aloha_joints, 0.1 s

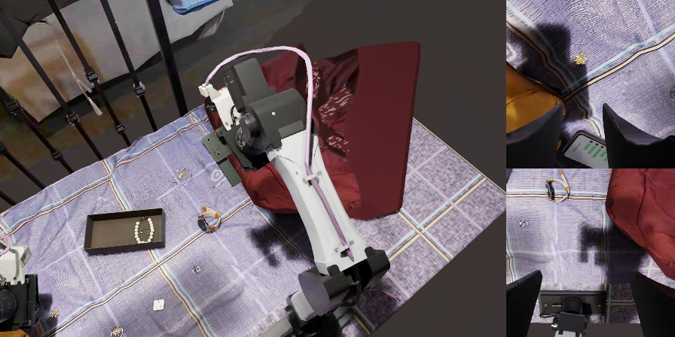R joints -11 86 109 -87 -5 -11, 277 -256 327, 45 0 -89, 2 -100 1, 87. L joints 12 102 78 -50 17 43, 363 258 123, 33 -23 -92, -56 -83 1, 39. Camera -37 -30 958, 41 -31 -86, -60 -80 0
[0.208, 1.773, 1.368, -0.880, 0.301, 0.750, 0.45, -0.189, 1.506, 1.909, -1.519, -0.084, -0.191, 1.00]

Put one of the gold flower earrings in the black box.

[0.208, 1.906, 1.355, -0.794, 0.370, 0.944, 0.36, -0.189, 1.506, 1.909, -1.519, -0.084, -0.191, 1.00]
